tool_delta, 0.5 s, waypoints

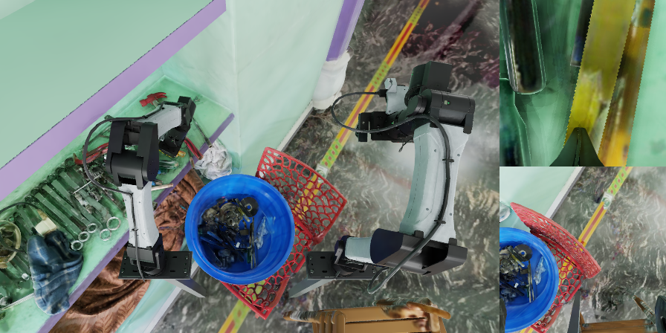R 331 562 419, 0 88 47, 100 1 -1, 98. L -292 843 537, -47 88 6, 25 7 96, 0. Camera 868, 1 87 49, 100 -1 0

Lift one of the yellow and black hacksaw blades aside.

R500500500500500500500 L529487491502521496501
